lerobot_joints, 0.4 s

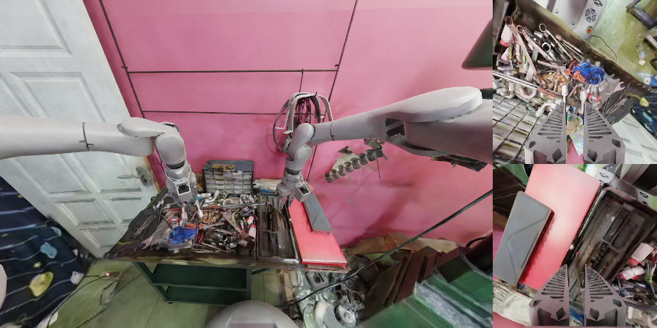R joints 56 -30 -126 -78 -40 58 29, 550 -165 97, 9 0 -100, -41 91 -4, 39. L joints -69 69 128 -123 14 -6 -74, 492 290 190, 22 13 -97, -50 86 0, 42. Base. Camera 46 24 649, 86 1 -50, 1 -100 0
{"right_j1.pos": 55.7, "right_j2.pos": -30.0, "right_j3.pos": -126.1, "right_j4.pos": -78.1, "right_j5.pos": -40.0, "right_j6.pos": 57.9, "right_j7.pos": 28.9, "right_grip.pos": 32, "left_j1.pos": -69.4, "left_j2.pos": 69.5, "left_j3.pos": 127.5, "left_j4.pos": -122.7, "left_j5.pos": 14.0, "left_j6.pos": -6.2, "left_j7.pos": -74.3, "left_grip.pos": 35, "forward.pos": 0.0, "left.pos": 0.0, "turn_left.pos": 0.0}

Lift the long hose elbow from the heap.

{"right_j1.pos": 55.9, "right_j2.pos": -30.2, "right_j3.pos": -126.1, "right_j4.pos": -78.4, "right_j5.pos": -39.7, "right_j6.pos": 57.9, "right_j7.pos": 29.2, "right_grip.pos": 33, "left_j1.pos": -69.2, "left_j2.pos": 70.0, "left_j3.pos": 128.3, "left_j4.pos": -122.2, "left_j5.pos": 15.8, "left_j6.pos": -7.3, "left_j7.pos": -72.7, "left_grip.pos": 34, "forward.pos": -0.1, "left.pos": 0.2, "turn_left.pos": 0.0}
